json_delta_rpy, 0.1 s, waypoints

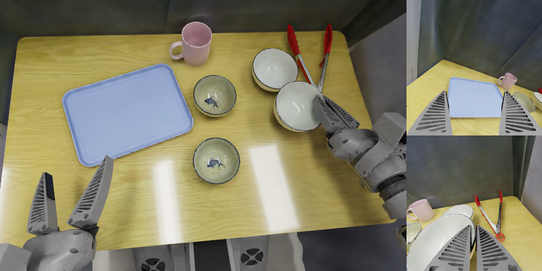R 502 -284 106, 89 13 -44, 3 -98 -22, 10. L 355 255 179, 93 -1 -37, 12 -94 32, 119. Camera 273 63 640, 28 -9 -96, -8 -99 7

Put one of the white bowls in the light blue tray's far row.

{"right": {"position": {"x": 1.0, "y": 1.8, "z": 2.1}, "rotation": {"roll": 0.2, "pitch": -0.1, "yaw": 0.2}, "grip": 0.00}, "left": {"grip": 0.99}}
